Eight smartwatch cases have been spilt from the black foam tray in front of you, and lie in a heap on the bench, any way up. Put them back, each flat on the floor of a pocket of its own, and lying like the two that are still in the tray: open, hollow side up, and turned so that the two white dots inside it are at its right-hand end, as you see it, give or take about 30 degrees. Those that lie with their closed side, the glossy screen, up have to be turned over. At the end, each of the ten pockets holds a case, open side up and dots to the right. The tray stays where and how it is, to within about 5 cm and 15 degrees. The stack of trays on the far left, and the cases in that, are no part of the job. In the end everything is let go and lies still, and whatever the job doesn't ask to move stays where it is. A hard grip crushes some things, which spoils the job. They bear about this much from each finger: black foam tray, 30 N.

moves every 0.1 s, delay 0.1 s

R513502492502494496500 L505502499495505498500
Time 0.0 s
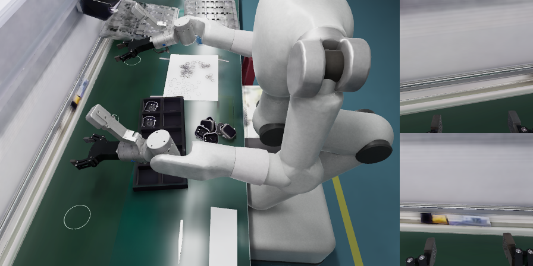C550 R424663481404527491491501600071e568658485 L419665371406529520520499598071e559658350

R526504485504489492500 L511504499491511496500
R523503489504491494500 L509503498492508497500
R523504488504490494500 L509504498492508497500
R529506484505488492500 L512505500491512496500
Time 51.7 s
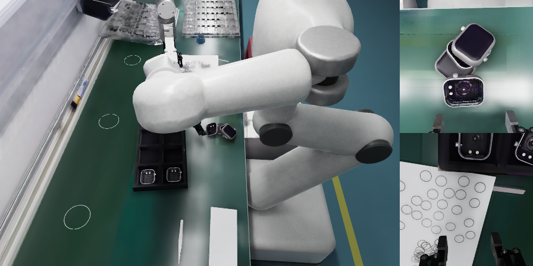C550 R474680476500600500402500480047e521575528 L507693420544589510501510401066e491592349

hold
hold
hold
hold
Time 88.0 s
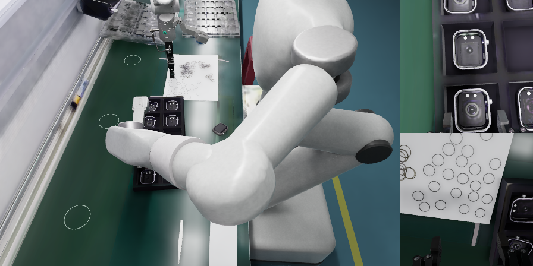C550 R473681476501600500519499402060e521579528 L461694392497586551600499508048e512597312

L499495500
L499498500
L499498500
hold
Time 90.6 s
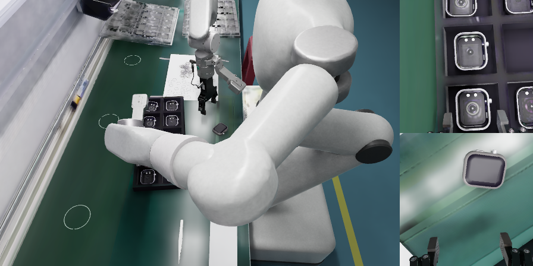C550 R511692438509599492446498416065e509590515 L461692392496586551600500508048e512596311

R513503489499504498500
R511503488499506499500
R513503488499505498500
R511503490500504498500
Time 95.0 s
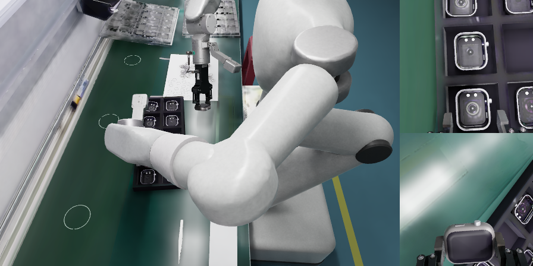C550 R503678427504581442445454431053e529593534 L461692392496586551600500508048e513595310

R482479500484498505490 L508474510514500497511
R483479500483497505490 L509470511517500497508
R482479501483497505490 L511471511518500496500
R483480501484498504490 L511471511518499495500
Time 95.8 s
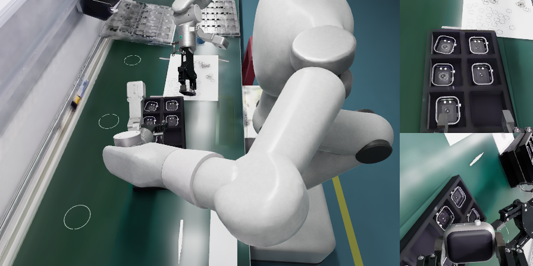C550 R491660426503547412458420456053e536595538 L468669401503555584599487505059e521596304

R484480498483497504490e496515495 L511471511517500496500e511511495
R485480498484497504490e494517494 L512472511517499495500e511512495
R486480498483496504490 L512471512518499495500
R486480497483496504490 L512472511518500496500
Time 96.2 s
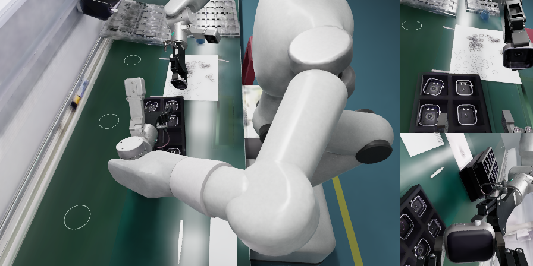C550 R484649425506521402467408478053e534601536 L472654407505528596598480501059e525600302

R485481497483497504490 L512471511518500496500
R486480497483496504490 L512472511517500495500
R486480496483496504490 L512472511517500495500
R491489496491498502490 L507484507510500497500
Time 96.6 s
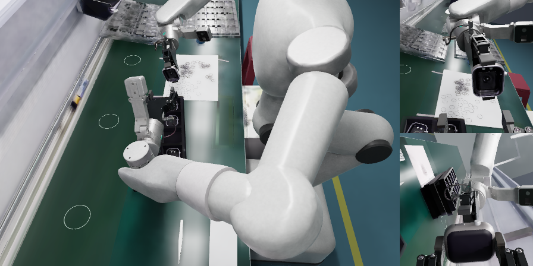C550 R478640424511497401474403500052e530607532 L476641411506503600597475495059e527602302

R497499498 L504497502
hold
hold
hold
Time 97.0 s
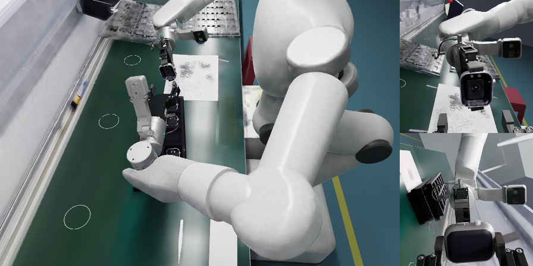C550 R478639423511495401474404502052e529609530 L477640412506500600596474494059e527603302

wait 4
L503500511500499500500
L505500520499498500500
L508499521
L506500514500499500500
L503501512
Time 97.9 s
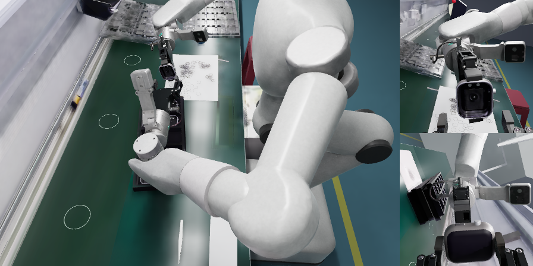C550 R478639423511495401474404502052e529609530 L479640419503501600597474497059e526604303

L503502511
L503501510
L502501509
L502501507
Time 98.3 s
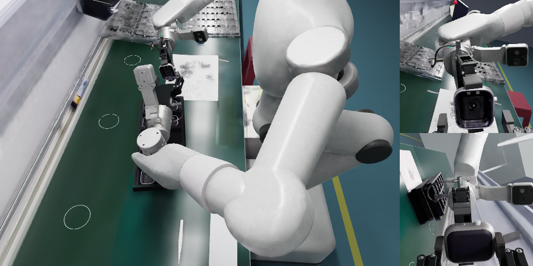C550 R478639423511495401474404502052e529609530 L479640422503500600597474497059e525605304

L502502507
L501502508
L501502508
L501502504499500500470
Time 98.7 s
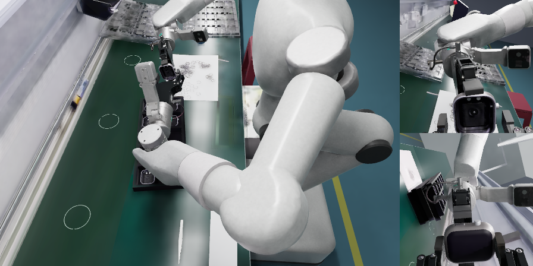C550 R478639423511495401474404502052e529609530 L479640425503500600597474497059e524605305

L501501501499500500470
L501501500499500500480
L501501500499500500487
L500501500500500500487
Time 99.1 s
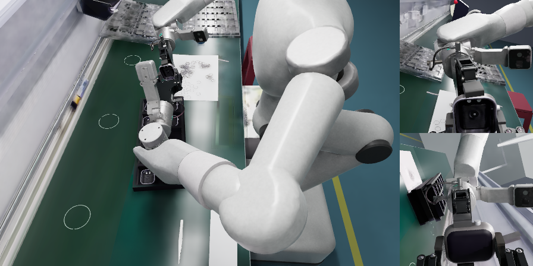C550 R478639423512495401474404502052e529609530 L480640425502501600597474498043e523606305

L500501500500501500487
hold
hold
hold
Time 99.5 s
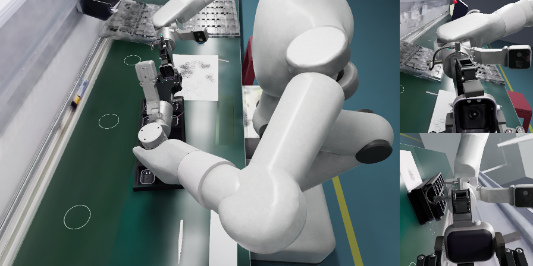C550 R478639423511495401474404502052e529609530 L480640425503501600597474497043e523606305

hold
R500500500500500500514
R500500500499500500513
R500500500499500500510
hold
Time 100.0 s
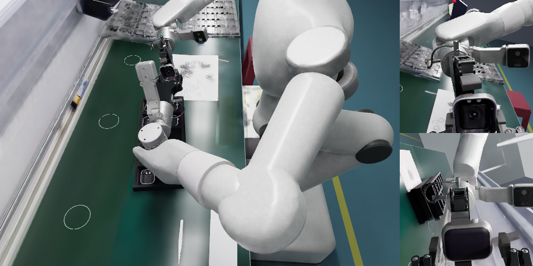C550 R478639424511495401474404502064e529609530 L480640425504501600597474497043e523605305

hold
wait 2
R499503514503500500500 L499504494496500501490
R497506529506500501500 L499509487492500501490
R494508534507501501500 L499509485492500501490
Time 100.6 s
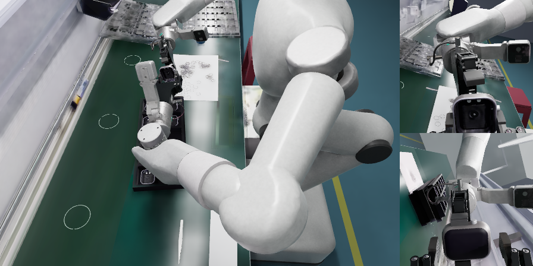C550 R478640426512497401474404500064e529609531 L480642424504505600597474498043e523605305

R495511529512501502500 L500514492488501501490
R497515525517500503500 L501520498484501502490
R498515525519499504500 L501521500483502503490
R498514524519499504500e502470508 L502521500482502502490
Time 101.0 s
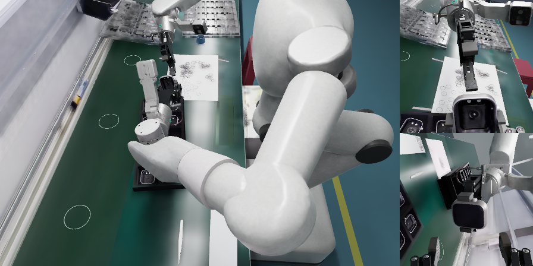C550 R477648439513520403477405478064e532601535 L479651421504527596597477502043e524601303

R497514524519500504500e502470506 L501520501482502502490
R496513525520500504500 L502520501483502503490
R497513525520499504500 L501521501483502503490
R497513524519499504500 L502521501482502502490
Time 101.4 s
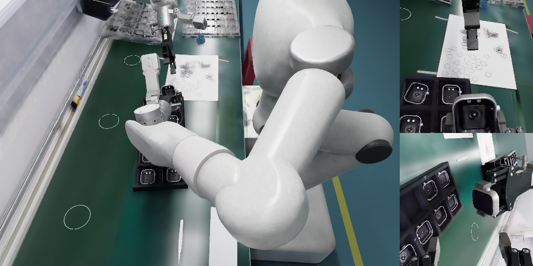C550 R477654447512543411481413455064e533593537 L479659421505549587598480506043e521598305

R497513523518499504500 L502520501482502502490e487500510
R497514524519499504500 L502520501482502503490e486502512
R497514523519500504500 L502520502483502502490
R498513523519500503500 L502521502483503502490
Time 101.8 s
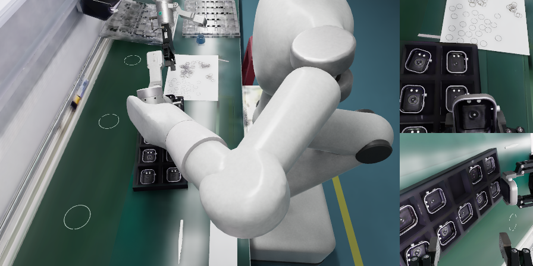C550 R476662458510569429486430430064e534586537 L480669420505573569598485509043e514597310

R499514523519499503500 L501521501482503502490
R498514523519499504500 L500522501482502502490
R498514522518499503500 L500521501482502503490
R499514522518499503500 L501521500482502502490
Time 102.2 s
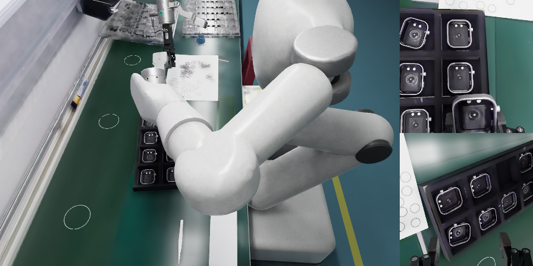C550 R475669469507587451489451413064e534582537 L479679420504588547599490510043e505597320

R499515522519498503500 L502520499482502502490
R500515522519498503500 L501521497482502502490
R499514520517499503500 L500518494484502502490
R500512516514499502500 L499514492486502502490
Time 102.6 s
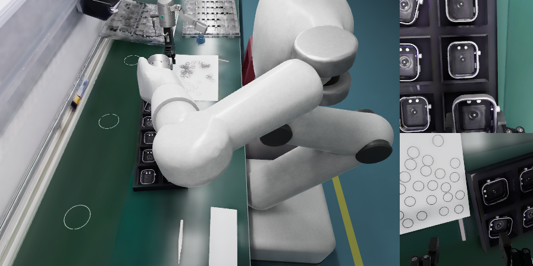C550 R474675478504597475492476403064e531579536 L479687418502597523599495509043e498596331

R500510513512499501500 L499511493489501501490e489488522
R500505507507499501500 L500506497494500500490e492484516
R500504505505499501500 L497504495495501502490
R500505507506500501500 L498505494494501501490
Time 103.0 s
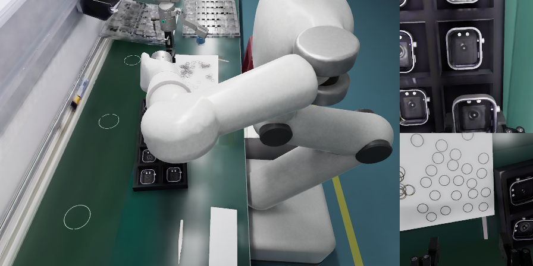C550 R474678482502599487493487401064e529578534 L479690416501599512600498509043e494593338

R500505507506500501500 L500506494494501501490
R500504506506499501500 L499505495495500501490e494485515
R500504506505499501500 L501505495495500500490e494481517
R501505506505499501500 L496503494494501502490
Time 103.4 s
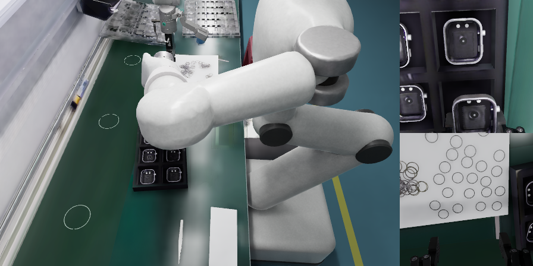C550 R474679485501600495494495400064e528578533 L479692414501600504600499508043e493591343

R501505506505500500500 L498504496495501501490
R502503503 L500503498
L500502499e498492506
L500501498e499492504
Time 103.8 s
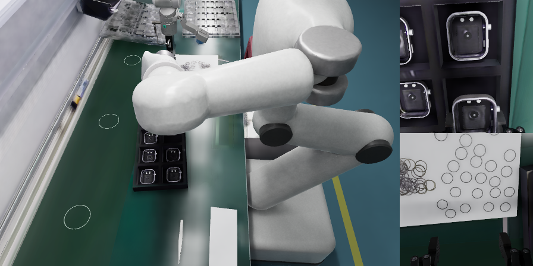C550 R474680486500600499494499400064e527578533 L479693413501600500600499508043e491588346

L499499498
hold
hold
hold
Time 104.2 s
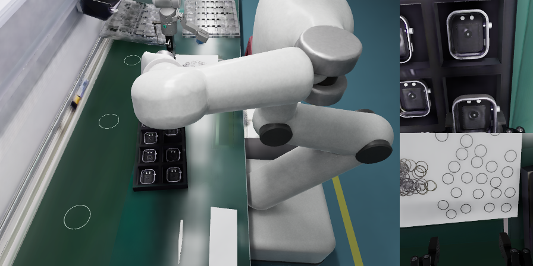C550 R474681486500600499494499400064e527578533 L479693413500600500600500507043e491587347

hold
L500507500
L499514501
L499516501
L500514500e497493514
L500509500e497488515
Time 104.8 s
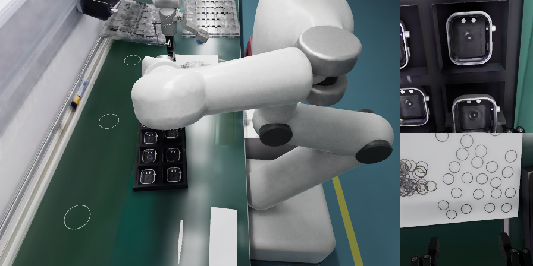C550 R474681486500600499494499400064e527578533 L480699414501600501600499508043e491588349

L496504498
L497501499499500501514
L499501500500500500505
hold
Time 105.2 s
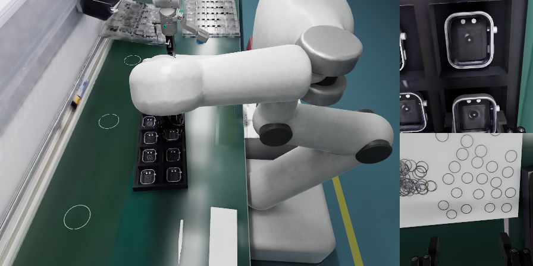C550 R474681486500600499494499400064e527578533 L479699413500600500600500507051e490586352

hold
hold
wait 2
L499492500
L500484500
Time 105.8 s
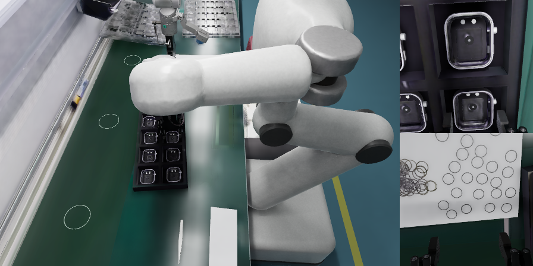C550 R474681486500600499494499400064e527578533 L479699413500600500600500507048e490585352

L500481501e501478504
L500484501e501477507
L497490500
L499497500
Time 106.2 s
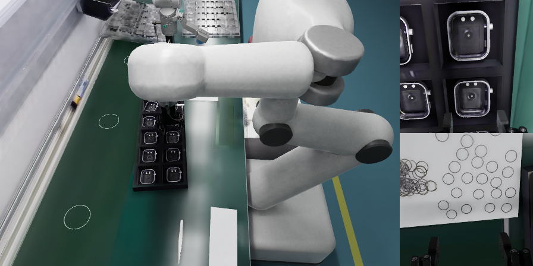C550 R474681486500600499494499400064e527578533 L478693413500600500600500508048e491579352

hold
hold
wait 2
L501483496500500500523
L500467490500500500523
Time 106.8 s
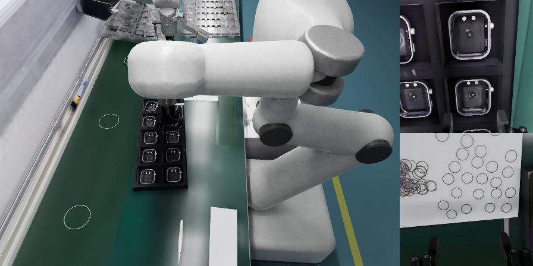C550 R474681486500600499494499400064e527578533 L479691413501600500600499507055e491576351

L496458488500500501516
L497458488e512462489
L498474493e508474496
L496491497
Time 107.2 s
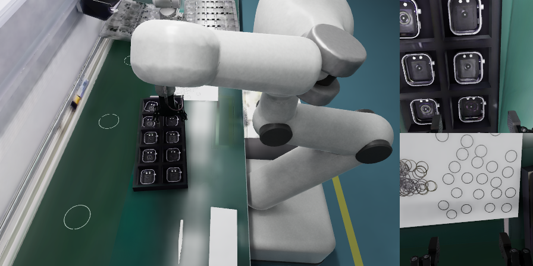C550 R474681486500600499494499400064e527578533 L478677409500600500600500507070e494566347

hold
hold
hold
hold
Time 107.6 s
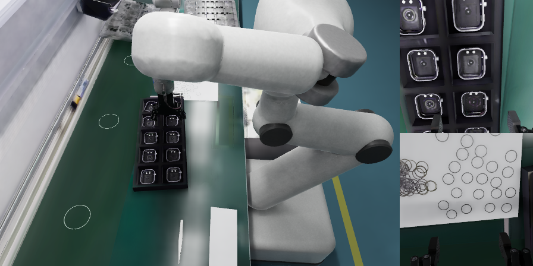C550 R474681486500600499494499400064e527578533 L478677408500600500600500507070e495564347

hold
hold
hold
hold
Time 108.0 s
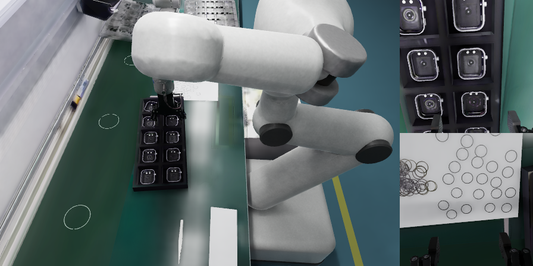C550 R474681486500600499494499400064e527578533 L478677408500600500600500507070e495564347

hold
hold
hold
hold
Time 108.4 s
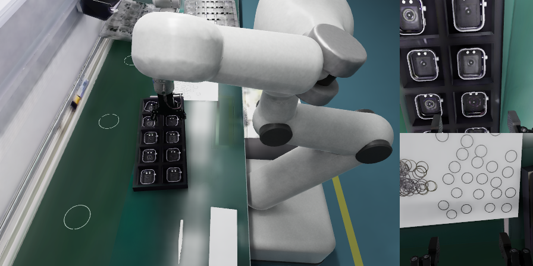C550 R474681486500600499494499400064e527578533 L478677408500600500600500507070e495564347

done
